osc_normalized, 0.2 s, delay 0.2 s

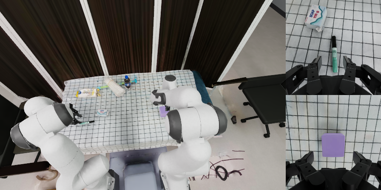R 464 -264 136, 0 -1 -100, -100 -3 0, 85. L 448 423 80, 5 -50 -86, -99 -10 1, 47. Camera -135 -48 1167, 57 -4 -82, -10 -99 -2

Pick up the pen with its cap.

[0.000, 0.000, 0.000, 0.000, 0.000, 0.000, -0.99, -0.025, 0.002, -0.113, 0.015, 0.001, 0.043, -0.11]
